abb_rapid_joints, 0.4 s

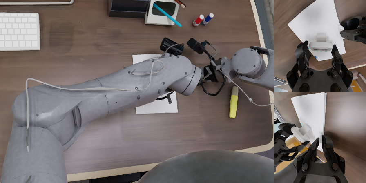R joints -9 -39 -30 -84 45 -3 31, 360 -157 21, 2 64 -77, -2 -77 -64, 8. L joints 32 -87 -6 -78 34 44 -68, 358 -74 43, 19 -10 -98, -48 -88 0, 72. Camera 155 186 850, 20 -23 -95, -9 -97 21
T_ROB_R: MoveAbsJ [-9.3,-39.1,-30.2,-84.2,44.6,-3.0,31.4], vmax, fine, tool0;
T_ROB_R: g_MoveTo 7.9;
T_ROB_L: MoveAbsJ [32.3,-87.0,-6.3,-77.7,33.8,44.2,-67.6], vmax, fine, tool0;
T_ROB_L: g_MoveTo 72.2;

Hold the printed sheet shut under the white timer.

T_ROB_R: g_MoveTo 0.0;
T_ROB_L: MoveAbsJ [33.0,-87.3,-6.2,-76.6,33.8,43.4,-66.6], vmax, fine, tool0;
T_ROB_L: g_MoveTo 60.8;
